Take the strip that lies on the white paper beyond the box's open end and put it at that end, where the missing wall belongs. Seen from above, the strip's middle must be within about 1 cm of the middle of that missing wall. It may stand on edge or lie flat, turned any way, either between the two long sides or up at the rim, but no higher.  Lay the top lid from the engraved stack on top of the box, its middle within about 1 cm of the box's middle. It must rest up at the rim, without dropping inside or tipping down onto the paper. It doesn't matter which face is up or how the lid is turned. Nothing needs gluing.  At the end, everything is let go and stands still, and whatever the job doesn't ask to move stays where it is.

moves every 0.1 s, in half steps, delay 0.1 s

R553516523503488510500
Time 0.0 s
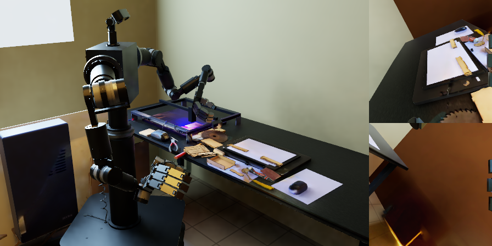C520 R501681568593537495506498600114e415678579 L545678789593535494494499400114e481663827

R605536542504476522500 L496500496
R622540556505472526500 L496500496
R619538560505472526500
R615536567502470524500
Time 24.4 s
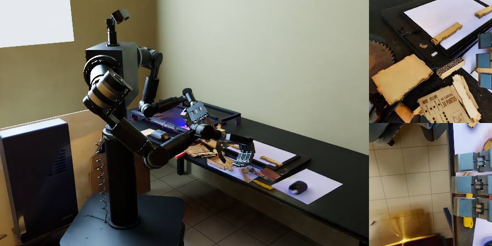C520 R557705653477592467403483519038e467666581 L525703741536586536576495435098e442677778

R473476416505526508500 L491518493
R473476414503528508500e460518484
R471478414503528508500e462516486
R483488449502514504500
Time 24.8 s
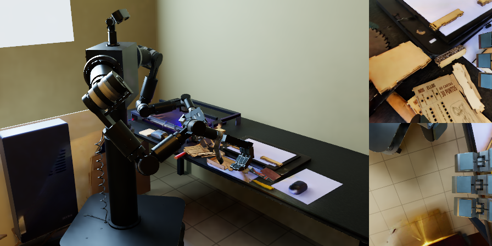C520 R551699636467591476410477538038e460669576 L522709739535587536576497435098e437676777

R496500480
R501502494
R500502496
R500502496
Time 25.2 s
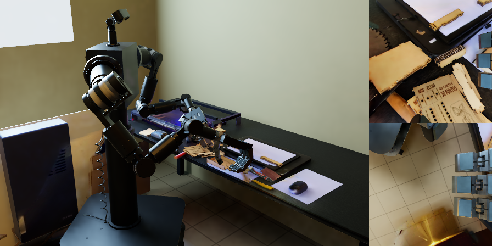C520 R550697632466591478412477541038e458670575 L522709739535587536576497435098e437676777

R499502494
hold
hold
hold
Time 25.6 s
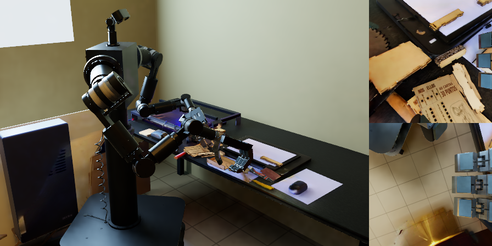C520 R550698632465591478412476541038e457670575 L522709739535587536576497435098e436676777

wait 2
L500510500504484502483
L500522498506466503483
L498530498508462503486
L496530498508462503482e432472467
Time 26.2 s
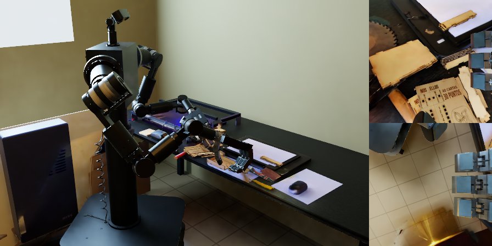C520 R550698632465591478412476541038e457670575 L523711739528585544585499448071e430674772

L496526498504478504500e456490506
L494524501
L496522502
L498518500e491508533
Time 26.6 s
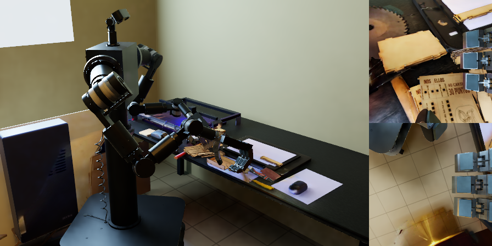C520 R550698632465591478412476541038e457670575 L522716739521584550591502459063e422671770

L497508506500486500500e472498523
L495502515504474498500
L493500515504470500500
L493500513504470500500e455476489
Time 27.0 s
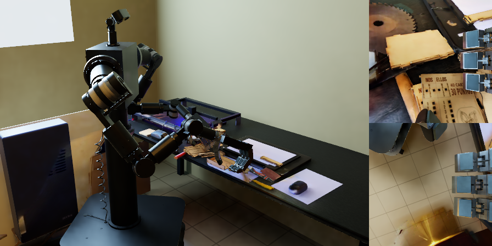C520 R550698632465591478412476541038e457670575 L522718741517584552595501468063e417670771

L495500509502482500500e472494523
L496500504
L500490502
L500478500e503510530
